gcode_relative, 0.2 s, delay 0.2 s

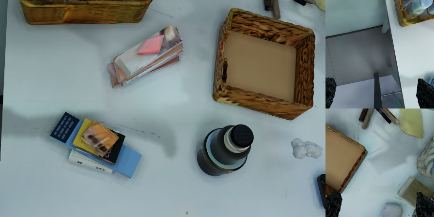R 271 -404 274, 40 12 -91, 26 -96 -1, 77. L 269 364 282, 40 -10 -91, -22 -97 1, 84. Camera -123 198 733, 37 -25 -89, -10 -97 23

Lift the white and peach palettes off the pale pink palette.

T1 G91 G1 X-1.0 Y20.5 Z-16.7 A-0.4 B1.0 C8.1 S76.4
T2 G91 G1 X-0.4 Y-42.7 Z-14.1 A0.3 B0.7 C-6.1 S83.6
